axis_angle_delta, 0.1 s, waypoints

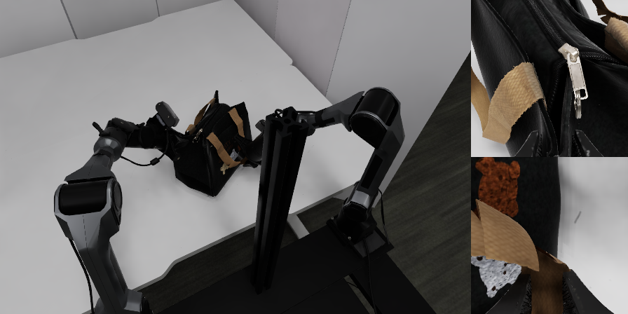R 302 -130 78, 42 24 -87, -74 -47 -49, 18. L 378 28 177, 18 -73 -66, -98 -13 -13, 16. Camera -274 186 937, 55 -28 -79, -45 -89 0

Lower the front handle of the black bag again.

right position: 0.6 0.6 -0.8; rotation: 0.50 -0.81 -0.29 1.1; gripper: 0.0
left position: 0.0 0.1 -0.1; rotation: -0.05 -0.82 0.57 0.2; gripper: 0.0
